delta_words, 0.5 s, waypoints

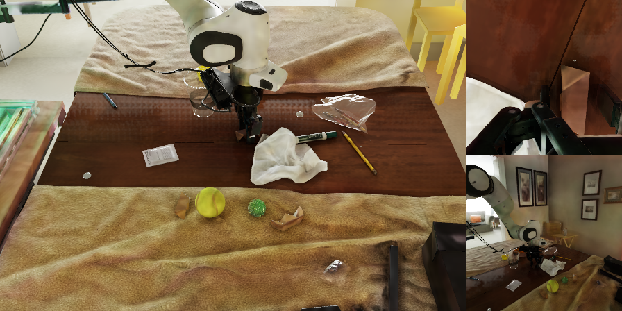R 34 820 1020, 0 100 0, -33 0 94, 49. Camera 834, 0 66 75, 100 0 0

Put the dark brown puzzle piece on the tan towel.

R left 1 up 13 near 2 tipaway 0 close 49
